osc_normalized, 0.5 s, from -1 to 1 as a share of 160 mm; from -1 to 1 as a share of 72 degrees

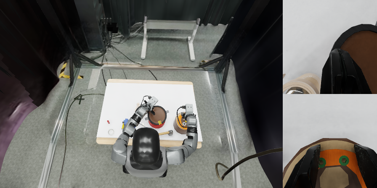R 348 -297 127, 60 -1 -80, -1 -100 1, 45. L 388 -56 154, 47 -47 -75, -70 -71 0, 0. Camera -124 22 1224, 50 1 -87, 2 -100 0

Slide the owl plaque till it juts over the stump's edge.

[-0.121, -0.003, 0.002, 0.000, 0.000, 0.000, -0.08, 0.000, 0.000, -0.003, 0.000, 0.000, 0.000, 1.00]
